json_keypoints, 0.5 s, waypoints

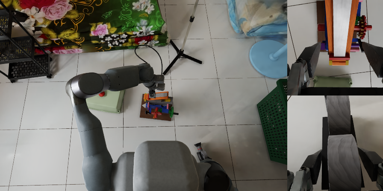R 68 -397 48, 67 22 -71, 32 -95 0, 57. L 474 -28 342, -3 -24 -97, -99 11 0, 63. Camera 59 51 1515, 32 0 -95, 0 -100 0
{"right": {"points": [-12.0, -423.3, 133.6, 55.4, -359.9, 48.0, 80.3, -433.3, 48.3]}, "left": {"points": [476.8, 0.8, 457.9, 432.5, -23.6, 341.4, 515.0, -32.7, 341.6]}}

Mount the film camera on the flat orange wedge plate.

{"right": {"points": [-12.0, -422.9, 133.4, 58.9, -369.1, 48.4, 76.8, -420.6, 48.3]}, "left": {"points": [476.7, 0.8, 457.9, 432.1, -23.6, 341.4, 515.3, -32.8, 341.6]}}
